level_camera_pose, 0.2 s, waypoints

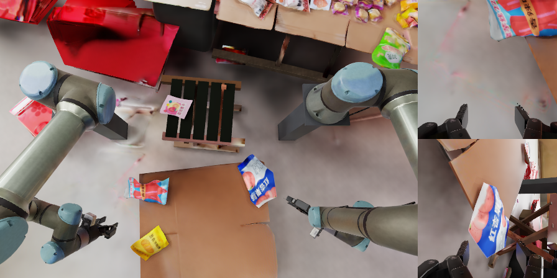R 366 1194 -53, -74 49 47, -41 -87 26, 64. L -435 1240 -152, 30 93 20, 92 -22 -33, 64. Camera 1426, 1 98 18, 100 -1 0
R591799237426549547459413526064 L391810212530593520592478467064

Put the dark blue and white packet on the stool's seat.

R591799237427549547459413526064 L390808228549584522587452488064
